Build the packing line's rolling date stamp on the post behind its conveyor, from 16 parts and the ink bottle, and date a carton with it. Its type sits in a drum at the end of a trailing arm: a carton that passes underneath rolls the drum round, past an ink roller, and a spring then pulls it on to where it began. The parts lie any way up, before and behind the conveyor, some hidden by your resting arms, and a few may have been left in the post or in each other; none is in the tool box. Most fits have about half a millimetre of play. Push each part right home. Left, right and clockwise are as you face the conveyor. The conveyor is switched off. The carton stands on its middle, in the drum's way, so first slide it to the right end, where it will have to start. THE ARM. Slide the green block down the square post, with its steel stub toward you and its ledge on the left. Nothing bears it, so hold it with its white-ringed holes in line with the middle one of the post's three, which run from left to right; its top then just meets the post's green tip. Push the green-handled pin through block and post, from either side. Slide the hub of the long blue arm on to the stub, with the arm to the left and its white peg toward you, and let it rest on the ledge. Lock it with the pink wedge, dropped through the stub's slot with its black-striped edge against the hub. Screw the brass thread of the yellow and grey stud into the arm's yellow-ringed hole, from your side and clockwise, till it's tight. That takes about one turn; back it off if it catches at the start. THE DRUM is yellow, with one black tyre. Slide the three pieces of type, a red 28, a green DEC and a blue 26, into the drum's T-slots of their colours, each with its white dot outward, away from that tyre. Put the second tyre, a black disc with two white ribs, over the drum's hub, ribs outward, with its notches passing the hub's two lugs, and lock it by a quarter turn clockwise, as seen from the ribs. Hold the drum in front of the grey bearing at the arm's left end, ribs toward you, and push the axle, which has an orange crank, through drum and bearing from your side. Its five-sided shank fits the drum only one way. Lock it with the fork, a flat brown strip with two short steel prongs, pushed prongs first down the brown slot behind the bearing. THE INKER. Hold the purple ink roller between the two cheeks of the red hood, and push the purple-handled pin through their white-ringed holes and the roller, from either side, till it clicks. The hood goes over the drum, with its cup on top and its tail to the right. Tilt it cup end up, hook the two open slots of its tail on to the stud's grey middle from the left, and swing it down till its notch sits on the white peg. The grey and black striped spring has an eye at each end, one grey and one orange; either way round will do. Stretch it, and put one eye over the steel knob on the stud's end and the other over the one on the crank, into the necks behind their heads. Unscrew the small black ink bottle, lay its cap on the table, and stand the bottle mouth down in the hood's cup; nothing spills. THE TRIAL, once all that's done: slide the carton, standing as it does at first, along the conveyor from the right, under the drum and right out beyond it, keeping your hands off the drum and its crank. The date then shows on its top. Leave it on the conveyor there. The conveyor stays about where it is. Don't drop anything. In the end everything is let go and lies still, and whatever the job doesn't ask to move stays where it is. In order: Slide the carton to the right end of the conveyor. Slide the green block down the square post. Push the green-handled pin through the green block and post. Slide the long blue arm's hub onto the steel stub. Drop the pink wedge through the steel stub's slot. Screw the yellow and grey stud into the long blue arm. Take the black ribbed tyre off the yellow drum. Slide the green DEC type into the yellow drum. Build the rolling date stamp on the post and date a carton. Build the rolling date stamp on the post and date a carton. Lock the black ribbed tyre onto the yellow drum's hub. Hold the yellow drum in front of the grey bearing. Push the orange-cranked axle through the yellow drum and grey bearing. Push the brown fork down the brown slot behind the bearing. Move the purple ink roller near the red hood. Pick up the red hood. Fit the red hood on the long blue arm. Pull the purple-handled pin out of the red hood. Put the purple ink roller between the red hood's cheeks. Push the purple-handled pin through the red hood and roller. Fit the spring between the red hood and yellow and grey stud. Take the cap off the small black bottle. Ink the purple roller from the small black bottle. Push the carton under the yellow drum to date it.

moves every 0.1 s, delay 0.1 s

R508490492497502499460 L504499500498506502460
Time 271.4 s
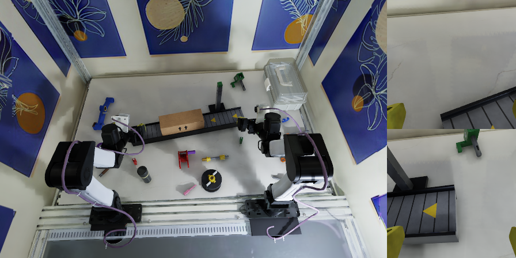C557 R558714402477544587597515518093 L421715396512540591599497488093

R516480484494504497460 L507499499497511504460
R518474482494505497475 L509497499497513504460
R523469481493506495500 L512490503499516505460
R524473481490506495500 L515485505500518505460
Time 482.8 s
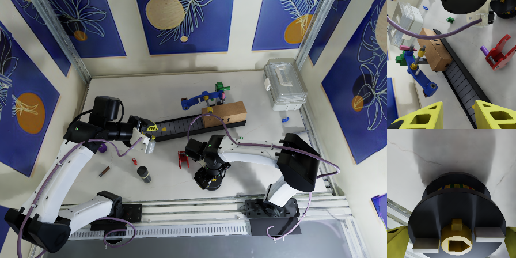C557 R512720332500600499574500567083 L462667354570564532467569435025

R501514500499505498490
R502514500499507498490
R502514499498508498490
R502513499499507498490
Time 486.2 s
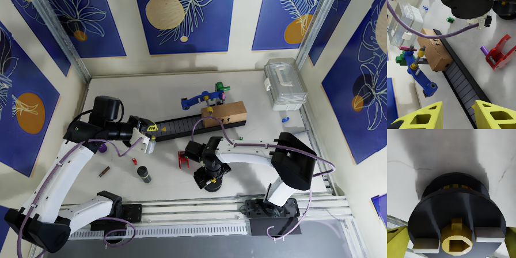C557 R512724332502600499584499554083 L462667354570564532467569435025

hold
R500500500500503500490
R500500500500504500490
R500500500500504500490
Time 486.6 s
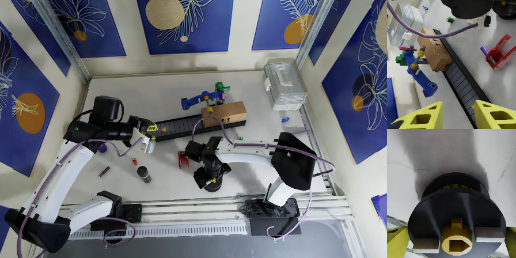C557 R512724332502600499585499552083 L462667354570564532467569435025

R500499500500503500490
hold
R500498500500502500490
R500497500
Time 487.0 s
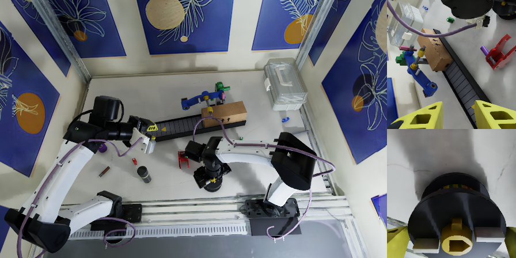C557 R512724332502600499587499549083 L462667354570564532467569435025

R500496500
R500495500
R500494500
R500494500
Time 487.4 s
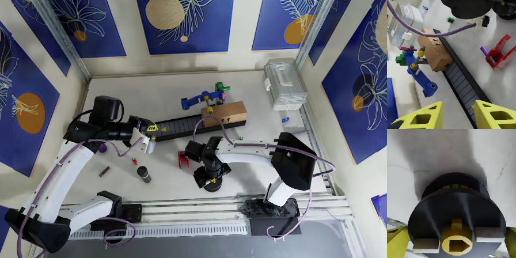C557 R512724332502600499588499548083 L462667354570564532467569435025

R500494500
R500494500
R500494500
R500494500
R500494500
R499494501
R498496501
R498497501
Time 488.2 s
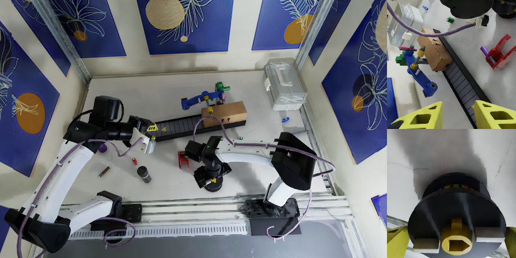C557 R513723332503600498588498548083 L462667354570564532467569435025

R499498501
R499498500
R499498500
R499498500
hold
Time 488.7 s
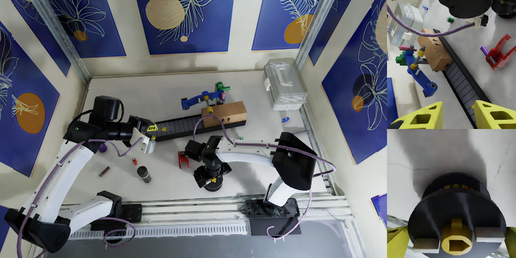C557 R513722332502600498588499548083 L462667354570564532467569435025

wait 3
R499502500
R499504500
R499505500
R499506500
R499507500
R499507500
R499507500
R499507500
R499507500
R500507500
R501507500
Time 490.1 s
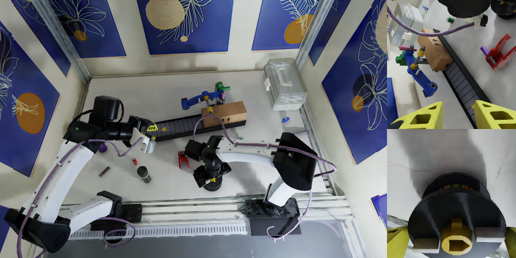C557 R512722332501600499588500548083 L462667354570564532467569435025

R502507499499498499490
R502505499
R502504499
R502503499
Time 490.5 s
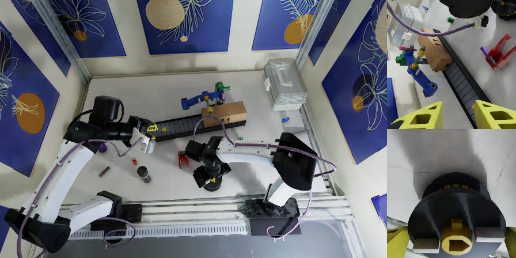C557 R512723332501600499588500548083 L462667354570564532467569435025

R502503499
R501501500
hold
hold
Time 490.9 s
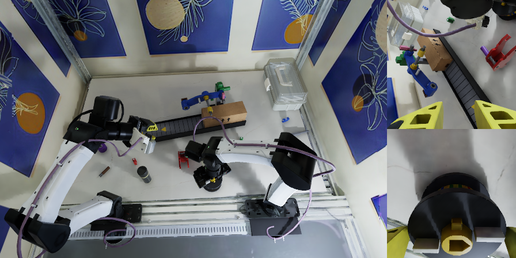C557 R512724332501600499587500549083 L462667354570564532467569435025

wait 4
R501499500
R501498500
R501498500
R501497500
R501496500
R501494500
R501493500
R501493500
R501493500
R501493500
R501493500
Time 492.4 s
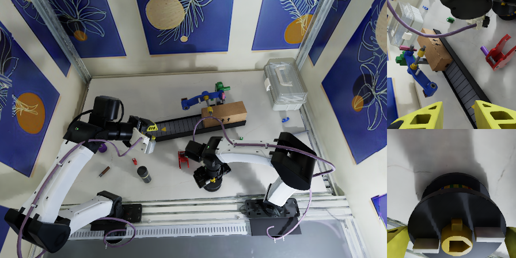C557 R512724332501600499587499550083 L462667354570564532467569435025

R500494500
R498495501
R498496501
R498497501
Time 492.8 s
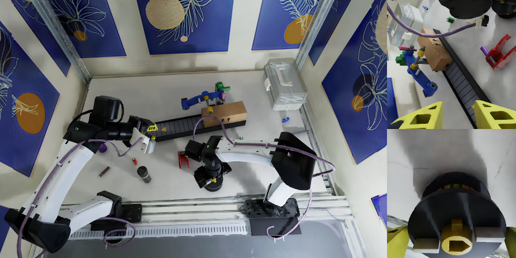C557 R513723332503600498587499549083 L462667354570564532467569435025

R498498500
R498498500
R498498500
R498498500
R499498500
R499501500
R499503500
R499504500
R499506500
R499506500
R499506500
R499506500
R499506500
R500505500
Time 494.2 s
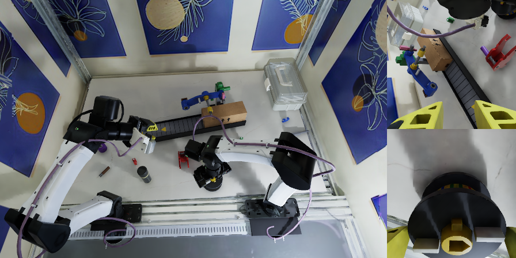C557 R512723332502600498587499549083 L462667354570564532467569435025

R502505499
R502503499500501500490
R502502500
hold
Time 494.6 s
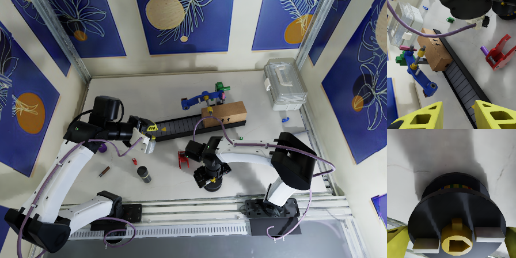C557 R512724332502600498587499549083 L462667354570564532467569435025

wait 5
R502500500
R503500499500502499490
R504500499
R505500499500503499490
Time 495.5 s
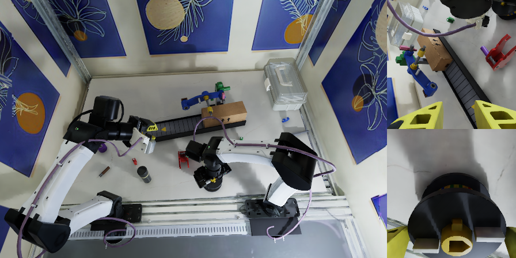C557 R512724332501600499587500549083 L462667354570564532467569435025

R504499499
R504500499
R504499499
R504499499
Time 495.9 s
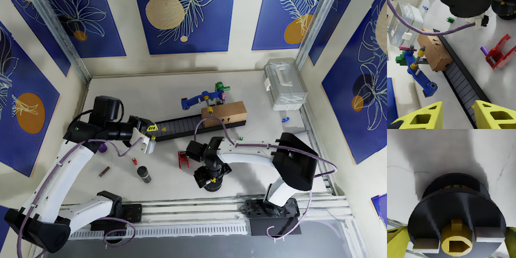C557 R512724332500600499588500548083 L462667354570564532467569435025

R504500499
R504500499
R504499498
R503500498
R503499499
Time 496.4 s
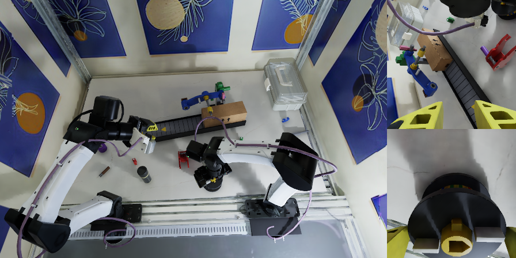C557 R512724332500600499588500547083 L462667354570564532467569435025

R503499499
R503500499
R503500499
R503500499
R502500499
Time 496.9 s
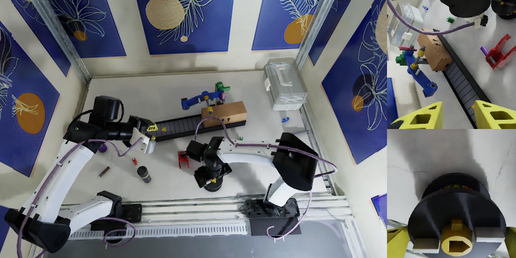C557 R513724332500600499588500547083 L462667354570564532467569435025

hold
hold
hold
hold
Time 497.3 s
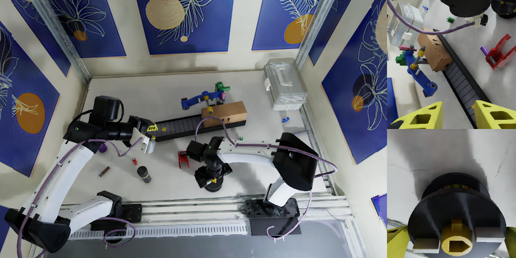C557 R513724332501600498588500547083 L462667354570564532467569435025

hold
R500499500
R500499500500501500490
hold
R500498500500503500490
R499498500500503500490
R499497501500504500490
R498496501500504501490
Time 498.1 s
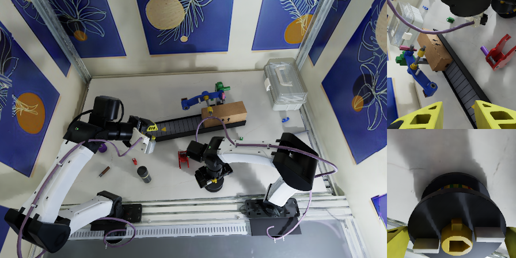C557 R514724331502600498589499545083 L462667354570564532467569435025

R498495501501504501490
R497493501501503501490
R496491502
R495491503
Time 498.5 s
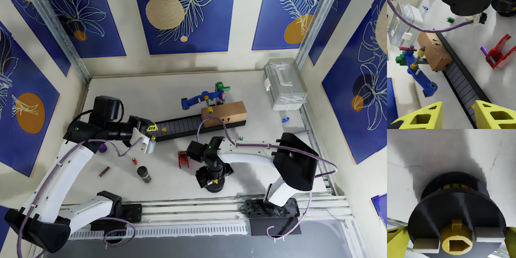C557 R515723331504600497590498543083 L462667354570564532467569435025

R493492504502501503490
R490492505502500504490
R489492506502500505490
R489492506502500505490
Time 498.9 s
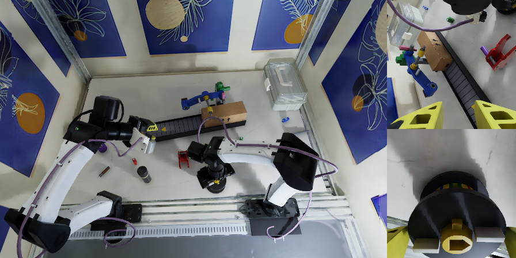C557 R516723330506600496590497543083 L462667354570564532467569435025

R489492506502500505490
R489492506502500505490
R490494505502500504490
R493496503502500503490
R496499502
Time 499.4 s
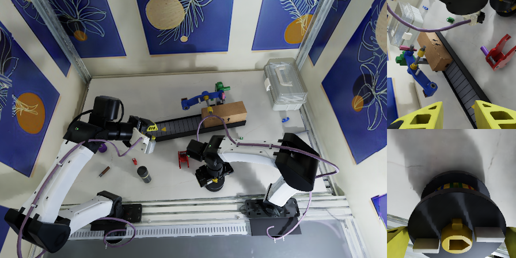C557 R514721331503600498590498543083 L462667354570564532467569435025

R497500501
R497501501
R498501501
R497501501
R498501501
R498501501
hold
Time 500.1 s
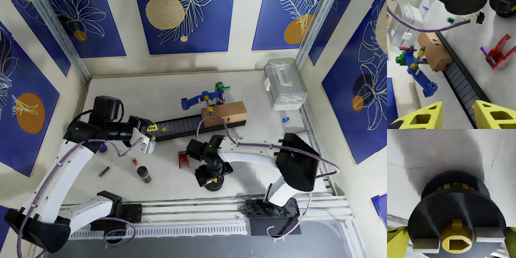C557 R514721332502600498590499543083 L462667354570564532467569435025

hold
hold
hold
hold
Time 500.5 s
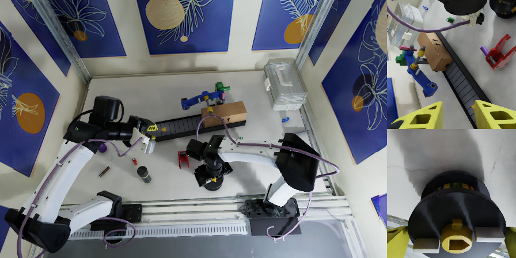C557 R513721332501600499591500543083 L462667354570564532467569435025

R501503500
R502505499
R502506499
R502507499
R504508498
R504508498
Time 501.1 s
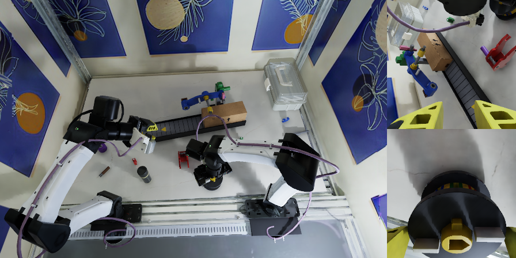C557 R512721332500600499591501542083 L462667354570564532467569435025

R505508497
R505507497
R505507497
R505506497
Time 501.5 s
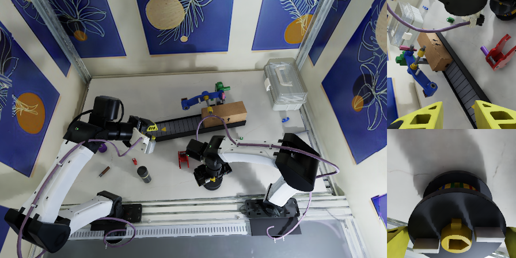C557 R512722332499600500591501542083 L462667354570564532467569435025

R505506498
R505505498
R503504498
R502503499
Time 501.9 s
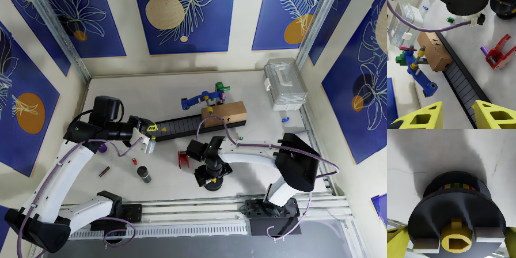C557 R513723332500600499591500542083 L462667354570564532467569435025

R501503499
R501502499
R501502499
R501502500
R501502500
R501502499
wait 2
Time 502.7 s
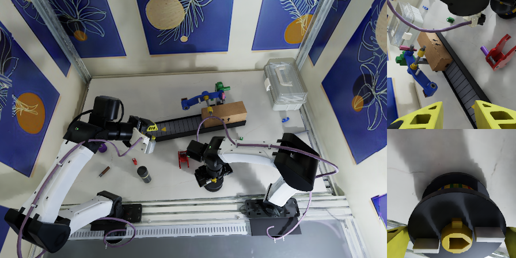C557 R513723332501600499591500542083 L462667354570564532467569435025

hold
R500500499
R500499499
R500498500
R501497500
R500496500
R500495499
R500493499
R500492500
R500490500
R500488500
R500486499
R500484500
R499483501
R498482501
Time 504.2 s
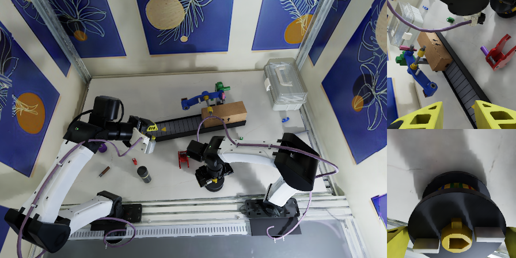C557 R514722332502600498591498542083 L462667354570564532467569435025

R497483501
R497484501
R497486501
R497487501
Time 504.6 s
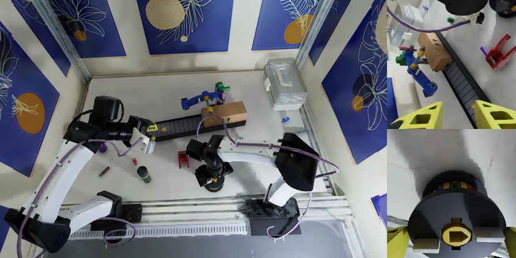C557 R514721332503600498591498542083 L462667354570564532467569435025

R497487501
R497487501
R498489501
R498492501
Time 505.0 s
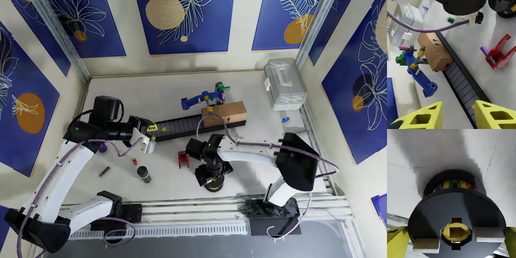C557 R514720332503600498591498542083 L462667354570564532467569435025

R499494500
R499497500
hold
hold
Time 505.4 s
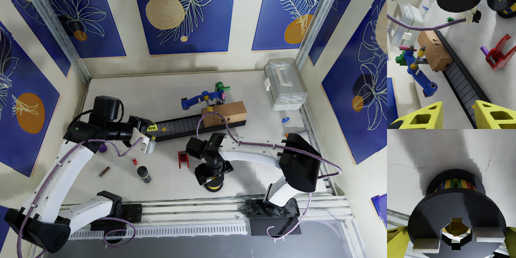C557 R513718332502600499591499542083 L462667354570564532467569435025

hold
R503492504
R506484508
R514483519
R522488528
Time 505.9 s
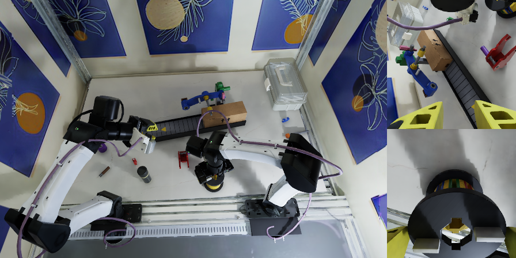C557 R514715334501600499591499541083 L462667354570564532467569435025

R525495527499498500490
R525505527499496499490
R523511527499495500490
R524516530499494500490
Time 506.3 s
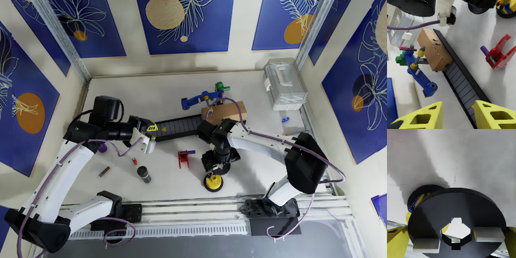C557 R521713344500600499593500537083 L462667354570564532467569435025

R523525530499494501490
R521533528499493501490
R517536522498493500490
R511538517499493500490
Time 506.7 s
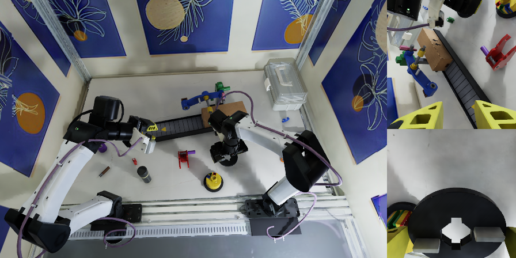C557 R529716353500600500593500537083 L462667354570564532467569435025

R506536514500494501490
R504534511500495501490
R502532508499496501490
R500529505499497501490
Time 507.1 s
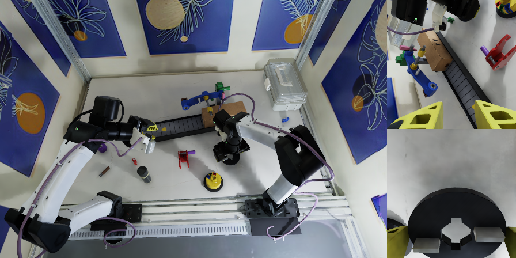C557 R532723357500600500592500539083 L462667354570564532467569435025

R500527501
R500525500
R500524499
R500524499
